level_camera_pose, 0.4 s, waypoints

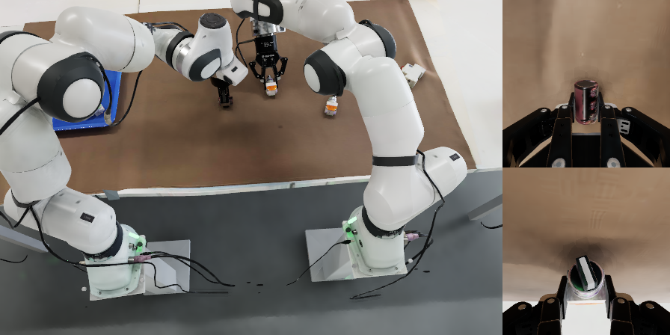R 50 941 776, 12 70 -70, 99 0 16, 38. L -110 946 715, 0 100 1, 11 1 -99, 29. Camera 967, -2 90 43, 100 2 0
R513735444512570430599500516038 L473737429500600501511501401029

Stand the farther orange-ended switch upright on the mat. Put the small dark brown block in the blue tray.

R512724444511571430599500516000 L472725428500600500512500401000
